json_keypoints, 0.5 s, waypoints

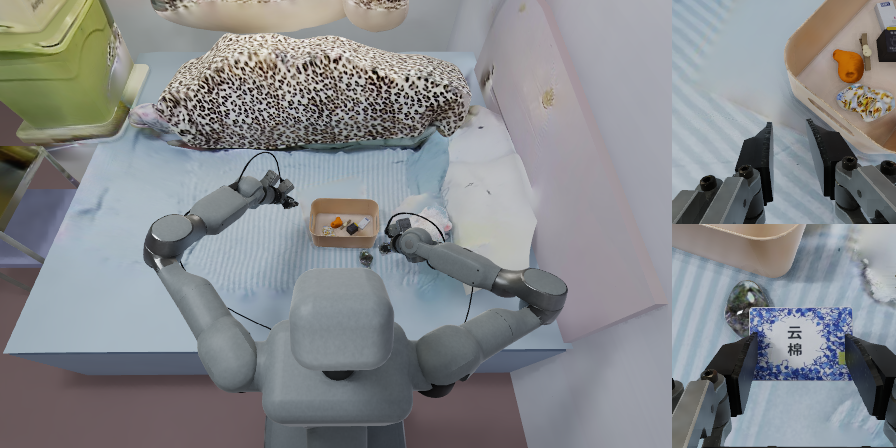R 497 -203 154, 38 11 -92, 28 -96 0, 54. L 683 163 190, 39 -40 -83, -72 -70 0, 22. Camera -133 11 1383, 51 -1 -86, 0 -100 1
{"right": {"points": [451.4, -216.6, 264.3, 487.0, -167.6, 154.3, 507.7, -238.5, 154.2]}, "left": {"points": [636.4, 210.5, 289.7, 668.1, 148.1, 190.0, 698.3, 177.4, 190.1]}}

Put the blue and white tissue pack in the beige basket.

{"right": {"points": [576.3, -91.6, 262.1, 614.4, -46.0, 152.5, 633.2, -110.9, 152.9]}, "left": {"points": [636.2, 210.5, 289.6, 667.6, 147.8, 189.9, 698.4, 177.7, 190.0]}}
